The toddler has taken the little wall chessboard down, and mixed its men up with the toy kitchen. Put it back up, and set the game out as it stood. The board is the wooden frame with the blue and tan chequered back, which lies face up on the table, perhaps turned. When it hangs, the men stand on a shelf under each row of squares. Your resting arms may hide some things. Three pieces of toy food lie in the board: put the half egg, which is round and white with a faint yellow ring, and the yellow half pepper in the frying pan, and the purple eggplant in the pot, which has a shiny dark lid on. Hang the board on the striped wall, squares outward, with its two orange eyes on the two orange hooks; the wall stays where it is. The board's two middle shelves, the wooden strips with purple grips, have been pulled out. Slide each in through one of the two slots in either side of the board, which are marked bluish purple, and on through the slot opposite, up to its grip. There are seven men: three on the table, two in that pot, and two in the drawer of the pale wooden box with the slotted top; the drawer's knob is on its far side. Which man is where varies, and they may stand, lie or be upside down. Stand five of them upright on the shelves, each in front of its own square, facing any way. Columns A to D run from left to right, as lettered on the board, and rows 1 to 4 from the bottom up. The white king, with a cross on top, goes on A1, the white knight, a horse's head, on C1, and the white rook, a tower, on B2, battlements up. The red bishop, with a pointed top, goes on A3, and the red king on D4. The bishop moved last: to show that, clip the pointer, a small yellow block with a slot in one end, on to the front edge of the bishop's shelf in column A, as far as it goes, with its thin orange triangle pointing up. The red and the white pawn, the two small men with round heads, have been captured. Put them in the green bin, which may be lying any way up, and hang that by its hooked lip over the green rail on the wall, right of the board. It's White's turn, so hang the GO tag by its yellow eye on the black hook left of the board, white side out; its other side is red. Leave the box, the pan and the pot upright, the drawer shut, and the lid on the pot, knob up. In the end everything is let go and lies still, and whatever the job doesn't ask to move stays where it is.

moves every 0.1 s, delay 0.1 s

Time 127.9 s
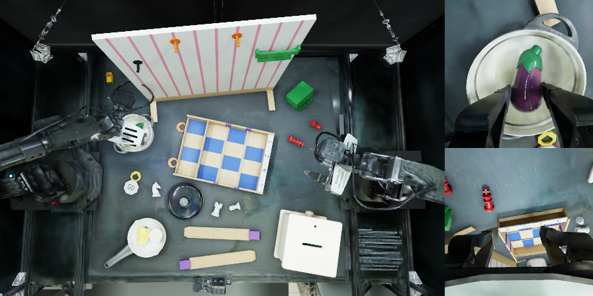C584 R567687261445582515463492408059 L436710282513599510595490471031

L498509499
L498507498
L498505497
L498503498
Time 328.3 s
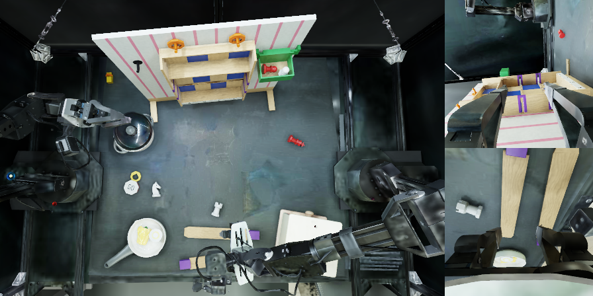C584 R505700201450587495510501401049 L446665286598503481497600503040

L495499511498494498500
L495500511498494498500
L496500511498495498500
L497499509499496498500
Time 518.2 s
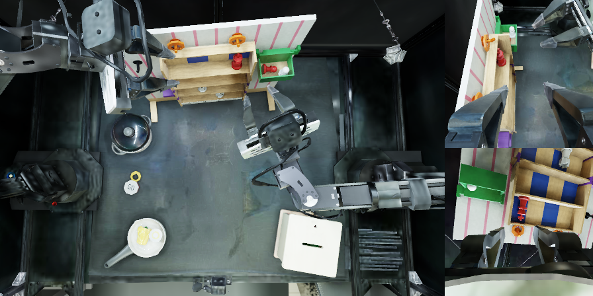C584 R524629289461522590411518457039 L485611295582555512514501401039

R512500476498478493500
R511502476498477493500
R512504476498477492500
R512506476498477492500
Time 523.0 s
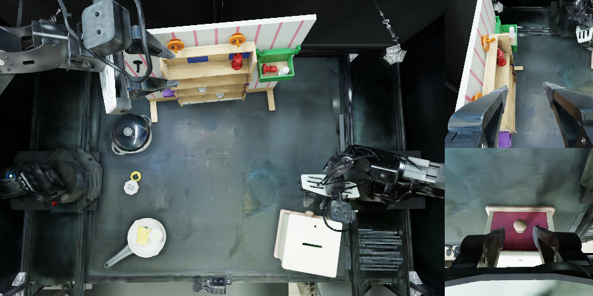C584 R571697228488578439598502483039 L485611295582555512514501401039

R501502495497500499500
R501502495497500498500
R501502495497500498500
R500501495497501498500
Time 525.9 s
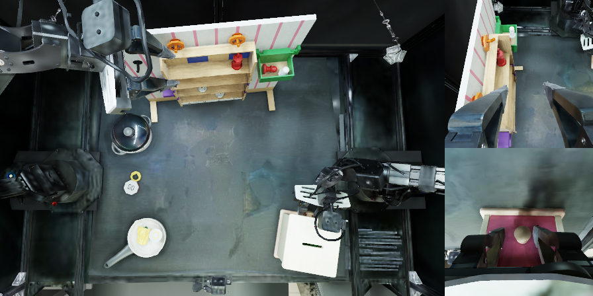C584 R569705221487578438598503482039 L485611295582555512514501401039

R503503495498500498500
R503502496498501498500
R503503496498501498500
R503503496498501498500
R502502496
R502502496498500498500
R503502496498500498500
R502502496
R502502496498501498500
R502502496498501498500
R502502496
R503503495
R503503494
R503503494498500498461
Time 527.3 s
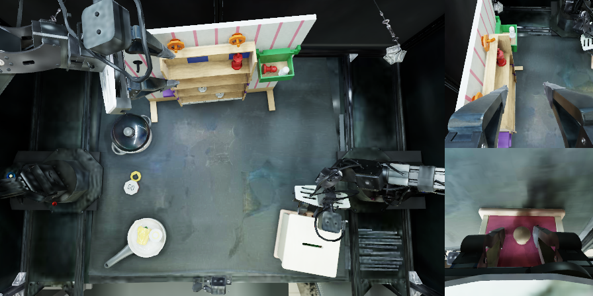C584 R569706220487578438598503482039 L485611295582555512514501401039

R503503494498500498461
R503503495498501498475
R502502496498501498479
R503503496498501498479
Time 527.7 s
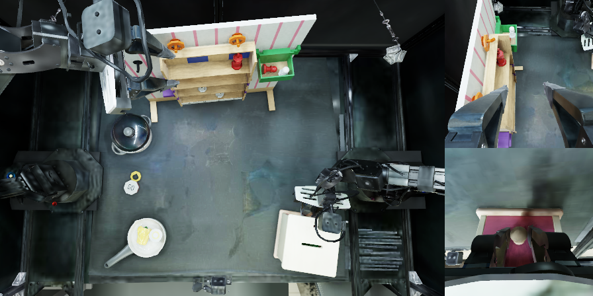C584 R569706220487577438598502483022 L485611295582555512514501401039

R503503496498501498479
R502502496
R503502495
R503503496
R503502495
R502502496
R503502496
R502502496
R502502496
R503503496498501498490
R503502496
R502502496
R502502495
R502502496
R504502506
R505502516
R507502525
R507502527
R507502527
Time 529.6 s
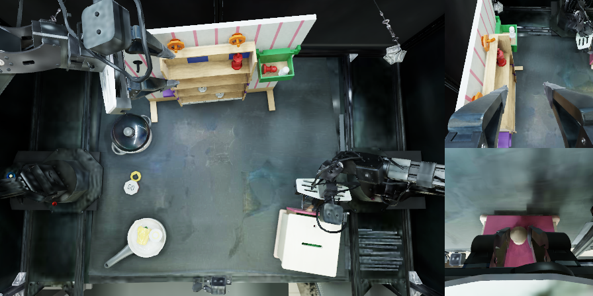C584 R571706228487577438598503482022 L485611295582555512514501401039

R506501526
R505502516
R504501514
R503501514
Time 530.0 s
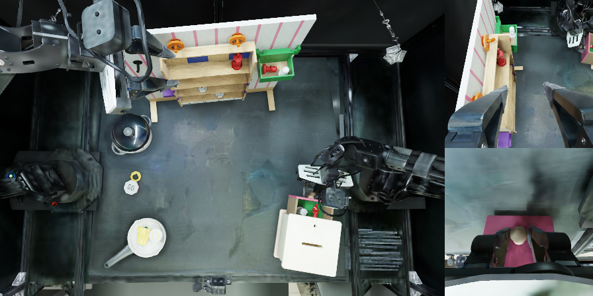C584 R572706236487577438598502482022 L485611295582555512514501401039

R504501515
R503501509
R503501507
R502501506
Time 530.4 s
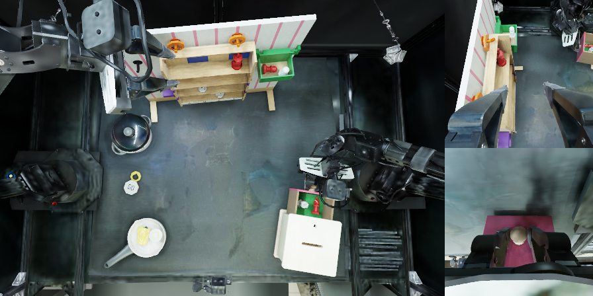C584 R573706241487577438598502482022 L485611295582555512514501401039

R502501507
R501501507
R501501506
R502501506
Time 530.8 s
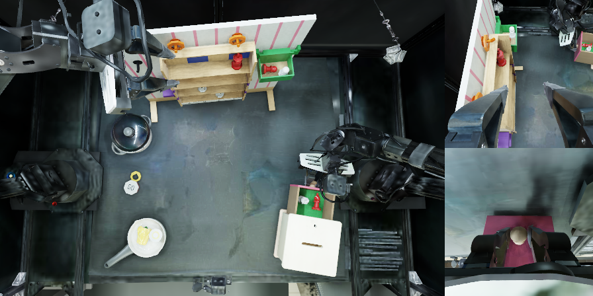C584 R573706244487577438598502482022 L485611295582555512514501401039

R502501503
hold
hold
hold
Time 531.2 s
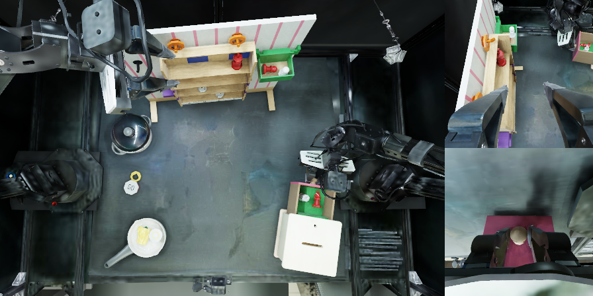C584 R574706245487577438598502482022 L485611295582555512514501401039

hold
hold
hold
hold
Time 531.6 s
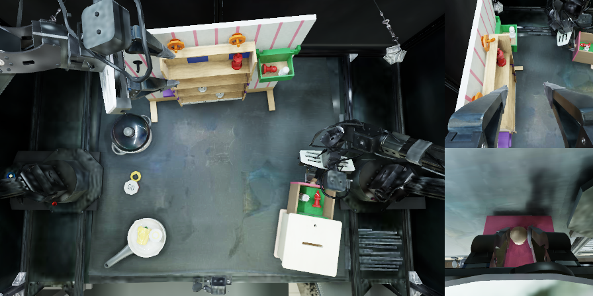C584 R574706245488577437598501482022 L485611295582555512514501401039

R500500499500500499519
R500500499500500500519
R499500500500500500516
hold
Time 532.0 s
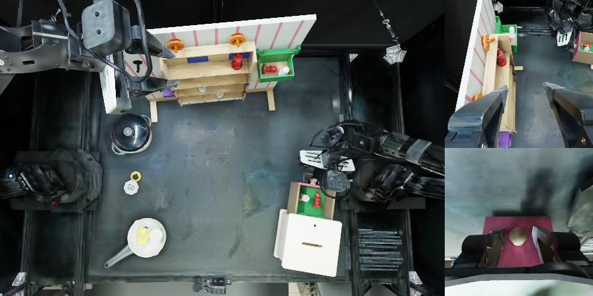C584 R574706245488577437598500482039 L485611295582555512514501401039

hold
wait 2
R500488509
R502477516
R502464517
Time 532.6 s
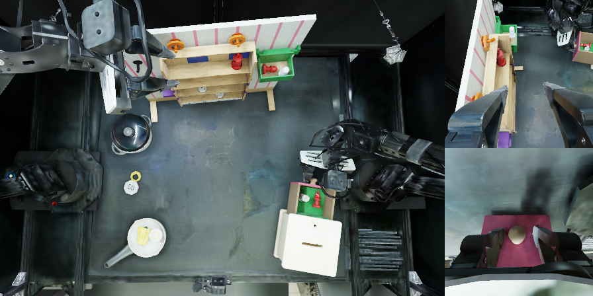C584 R575703246490576436599500484040 L485611295582555512514501401039

R501457514
R500455506
R499457503
R499472502
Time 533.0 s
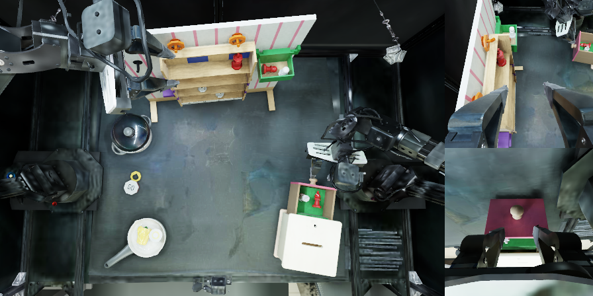C584 R575689249490576436599499483040 L485611295582555512514501401039

R498486503
R498495503
R498497503
R498497503
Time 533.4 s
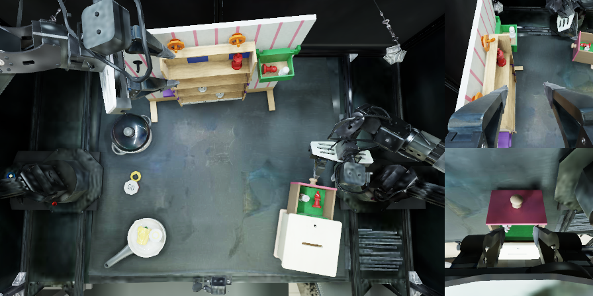C584 R575686248490576436599500484040 L485611295582555512514501401039

R498497503
R498498503
R498498503
R498498503
R498498503
R498498503
R498498503
R498498503
R498498503
R498499502
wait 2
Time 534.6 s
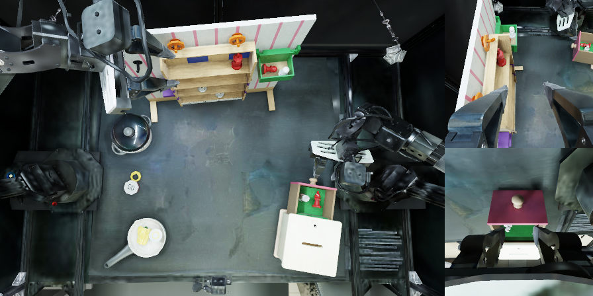C584 R575685249489577437599500483040 L485611295582555512514501401039

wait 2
R500499498503495502500
R500499496507491503500
R501499494510486505500
R501500492512483506500
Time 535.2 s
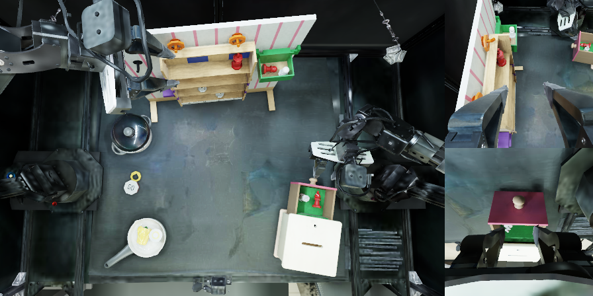C584 R575685248491580441599504490040 L485611295582555512514501401039

R501500492513482507500
R501500492514481507500
R501500492513481507500
R501500492513481506500
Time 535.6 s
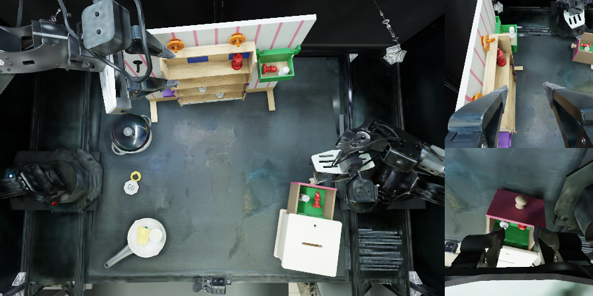C584 R575684246494588453599513512040 L485611295582555512514501401039

R502500492513481506500
R501500492514481506500
R501500492513481506500
R501501492513481506500
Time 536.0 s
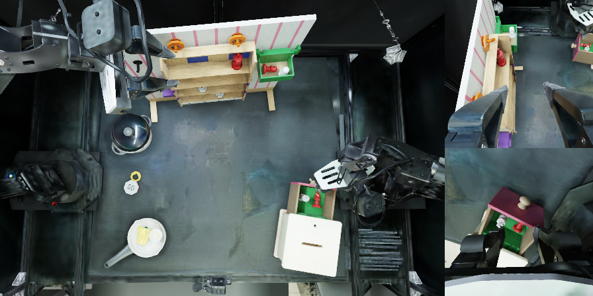C584 R575684243496594467592517536040 L485611295582555512514501401039

R501501493513482506500
R502502492513482506500
R502502492513482506500
R503503492514482505500
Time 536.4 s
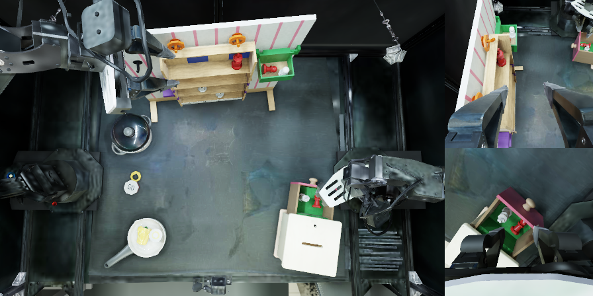C584 R575683240492598481581518557040 L485611295582555512514501401039

R503503493514482505500
R503504493514482505500
R502503494514482505500
R502504494514482505500
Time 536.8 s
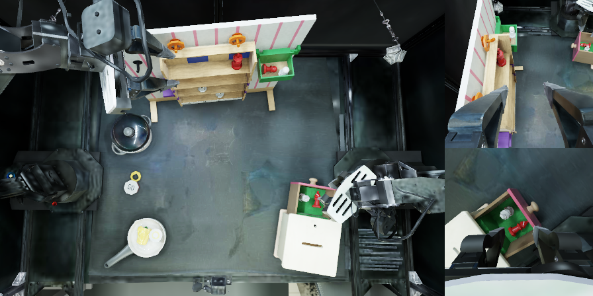C584 R575682237487599495566513574040 L485611295582555512514501401039

R501503494514482505500
R501503494514482505500
R501503494513484505500
R501503496512485504500
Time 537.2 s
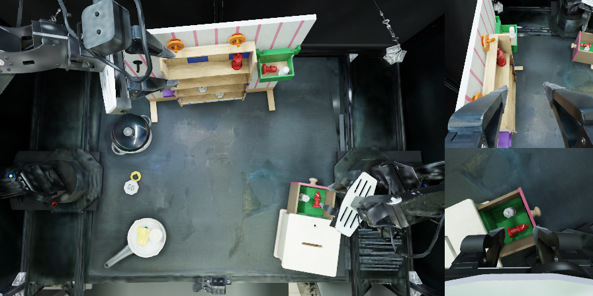C584 R575682234479598506550505587040 L485611295582555512514501401039

R501504499508491502500
R501504501504495501500
R501504502
R501504502
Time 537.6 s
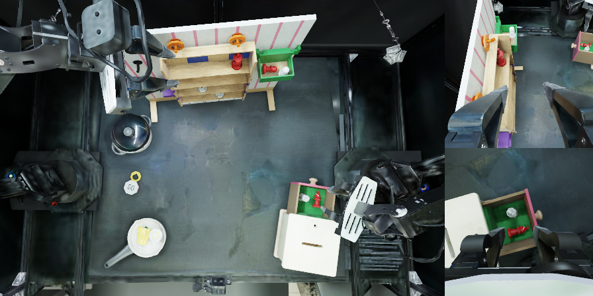C584 R575682234476597509543502590040 L485611295582555512514501401039

R501504502
R501504502
R501505502
R501505502
R501504502
R501504502
R501505502502499498500
R501504501
R501504501
R490510496503500499500
R480515492503502498500
R480521492502501498500
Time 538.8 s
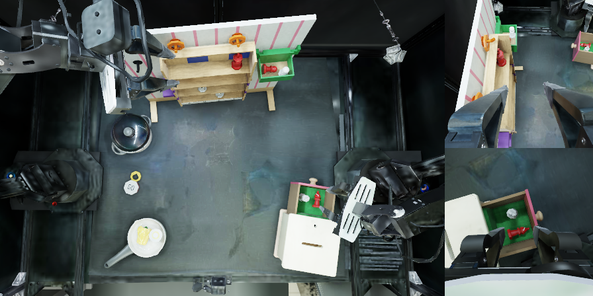C584 R573684233477597511545500589040 L485611295582555512514501401039

R483522496
R489523501
R494526505
R498519505
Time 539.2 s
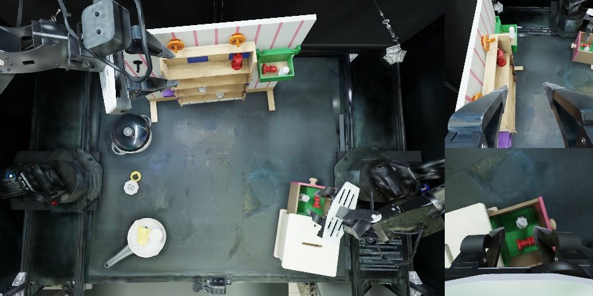C584 R568691231477597510545501589040 L485611295582555512514501401039

R499518505
R499518504
R499518505
R500513505
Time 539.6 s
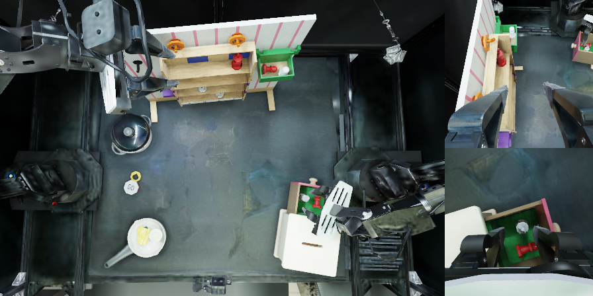C584 R566695231477597510545501589040 L485611295582555512514501401039

R501512504
R501513504
R501513504
R501513505
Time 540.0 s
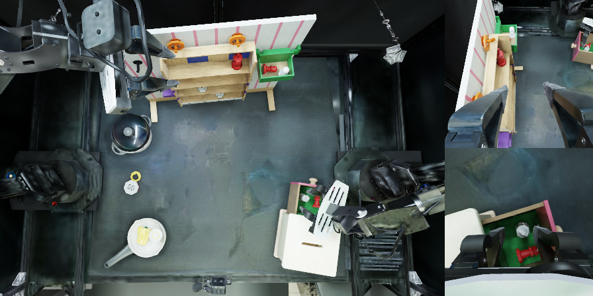C584 R565698232477597511545501589040 L485611295582555512514501401039

R502514504
R503513502
R503510501
R504508501
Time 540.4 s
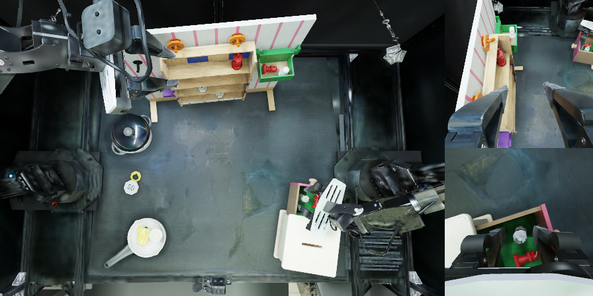C584 R565699233476596511546501589039 L485611295582555512514501401039

R505507500
R505507500
R505507500
R505507500
R505507501
R505507501
R505507500
R505507501
R505507500
R505507501
R505506500
R505506500
R505507501
R507509500
R509512500
R509511500
R507509499501498498500
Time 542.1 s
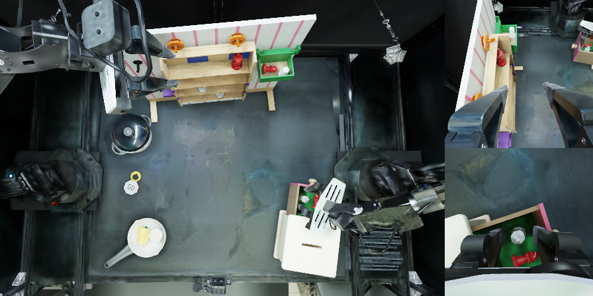C584 R565700233476596511547501588039 L485611295582555512514501401039

R507509498501498498500
R507509499502498498500
R507508498502497498500
R506507499501497497500
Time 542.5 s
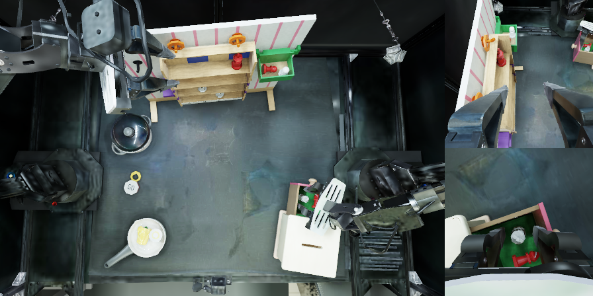C584 R565700233475596512548501588039 L485611295582555512514501401039

R507508498501497497500
R507508499501497497500
R507508499501497497500
R507508499502497497500
R508508499501497497500
R507508499501497497500
R507508499501497497500
R507508499501497497500
R508509499501497497500
R509510498501497497500
R508509498501497497461
R508509498501497497461
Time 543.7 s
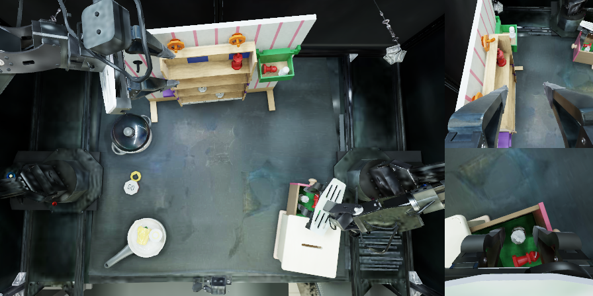C584 R566702233476596512547501588026 L485611295582555512514501401039

R505506499502498498475
R505505501502498498482
R505505501502498498482
R505505501501498498482
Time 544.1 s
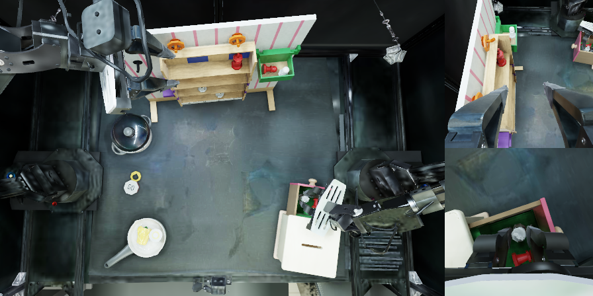C584 R566702233476596512547501588019 L485611295582555512514501401039

R504505501501498498490
R505506501
R505506501
R505506501501498498490
R505506501502498498490
R505506501502498498490
R505505501502498498490
R505505501501498498490
R505505501
R505505501
R505506501
R505506502
R505506502502498498490
R505506502502498498490
R505492501
R505479502502498498490
R502465501
R501460499
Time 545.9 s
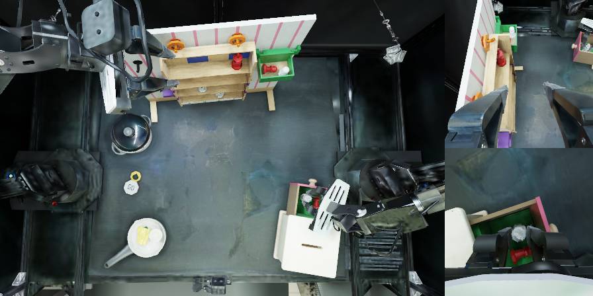C584 R567696233478597513547499588019 L485611295582555512514501401039

R499458505500499500490
R497457510
R486467519500502500490
R477479525501503501490
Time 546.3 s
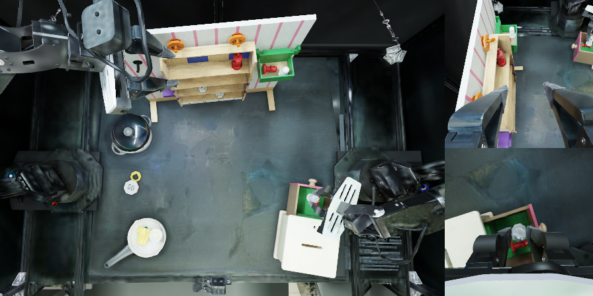C584 R566682236478597512546500589019 L485611295582555512514501401039

R471486528500504501490
R479492520
R476499518501502500490
R470503517501501500490
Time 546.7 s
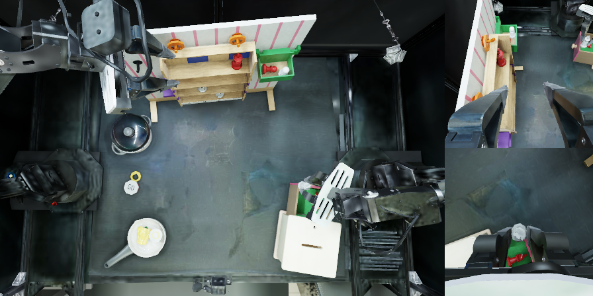C584 R558678244478597512550500586019 L485611295582555512514501401039

R463505521501502500490
R473504516
R472507514500501501490
R469510514
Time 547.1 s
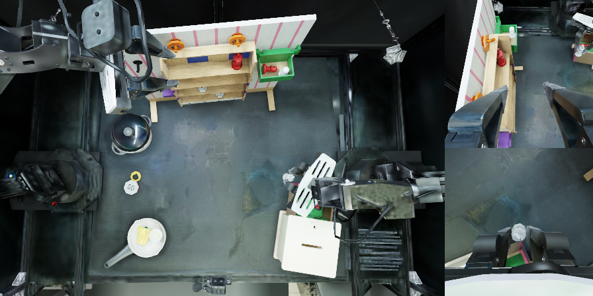C584 R548680249478597513553501585019 L485611295582555512514501401039

R463512518501501501490
R473509513
R473510512
R469513513501500500490
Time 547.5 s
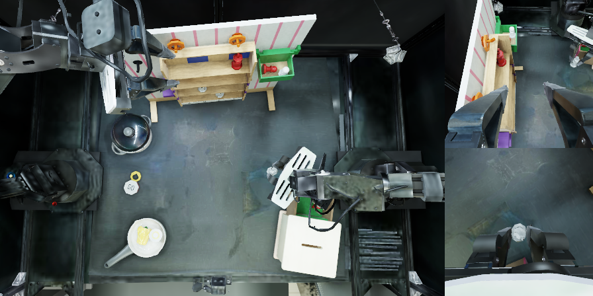C584 R537684253478597513555501584019 L485611295582555512514501401039

R463515515
R474510512
R473511511500500501490
R470513511
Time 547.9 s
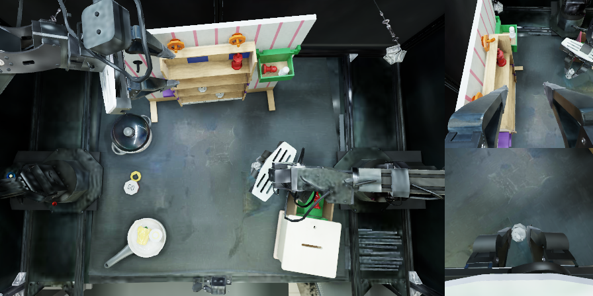C584 R527689257478597513556501583019 L485611295582555512514501401039

R464516514501500501490
R473511511
R474512511501500501490
R472512511
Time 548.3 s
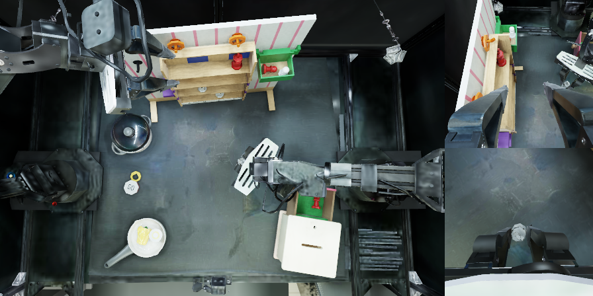C584 R517694260478597513558502582019 L485611295582555512514501401039

R471513511
R474511510501500501490
R483506507
R486504506
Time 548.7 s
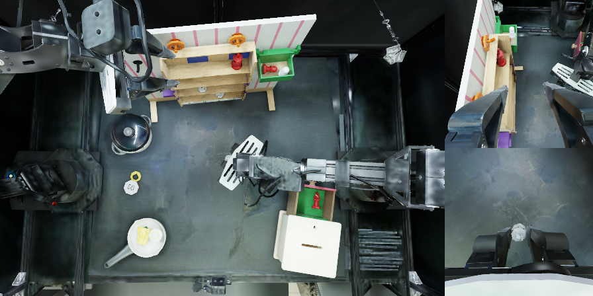C584 R508699263478597513558502581019 L485611295582555512514501401039

R487503505
R487503505
R489502505
R490501505
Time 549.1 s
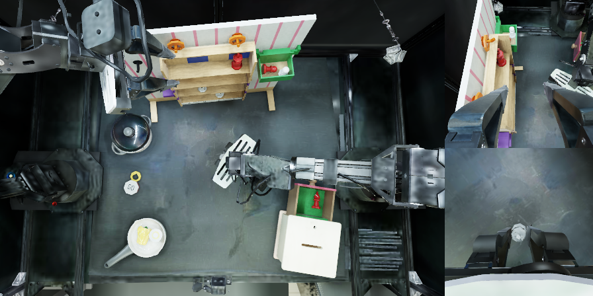C584 R505702264479597513559502581019 L485611295582555512514501401039

R491500505
R491500505
R491500505
R493499504
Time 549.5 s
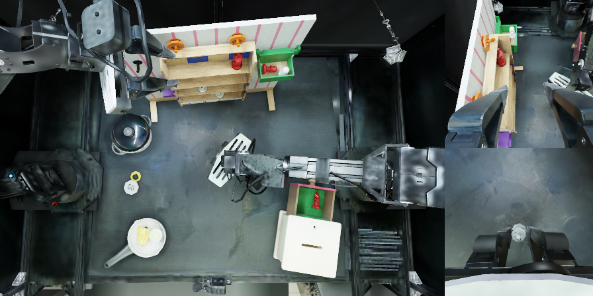C584 R502703265479597513559502581019 L485611295582555512514501401039

R496497503
R498497502
R499496502
R498496502
R498496502
R499496502
R498495502
R498495502
R499495502
R498495502
R498495502
R499496502
R498495502
R498495502
R498495502
R499496502
R499496502
R499502502
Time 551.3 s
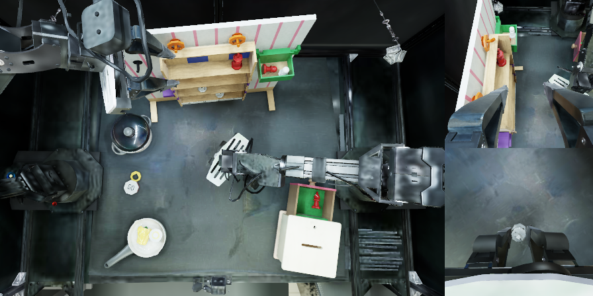C584 R501704265478597513559502581019 L485611295582555512514501401039

R499508502
R500512502
R502510502
R504510502
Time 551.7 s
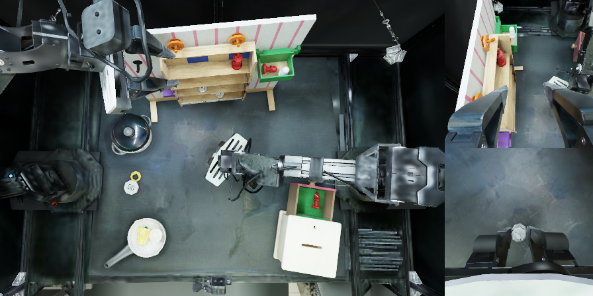C584 R500706265477596513558503582019 L485611295582555512514501401039

R503509502
R503510502
R504510502
R504510501
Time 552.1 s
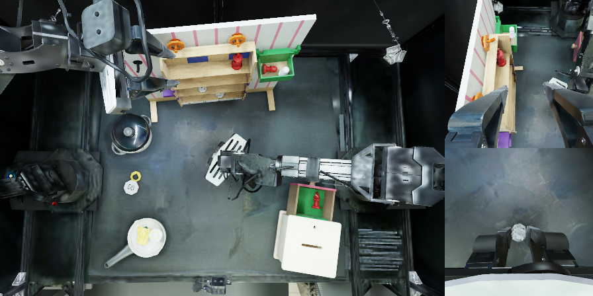C584 R500709265477596514557502582019 L485611295582555512514501401039

R504508502
R504505502
R504502502
R503502501
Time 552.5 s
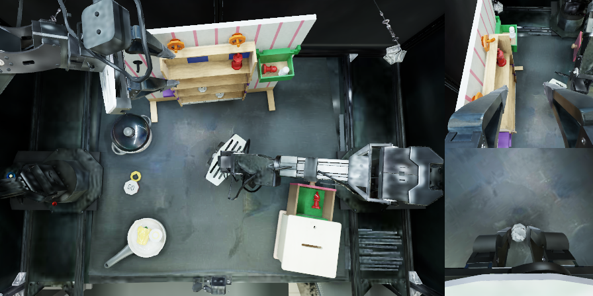C584 R500711265477596514557502582019 L485611295582555512514501401039

R504502501
R504501501
R503500501
R502500501
R502500501
R502500501
hold
R502500501
R502500501
hold
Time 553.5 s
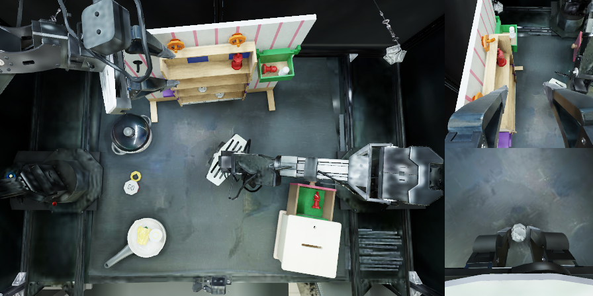C584 R501711266477596514557502582019 L485611295582555512514501401039

hold
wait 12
R500499500500501501518
R500499500500500501518
R499499500500500501515
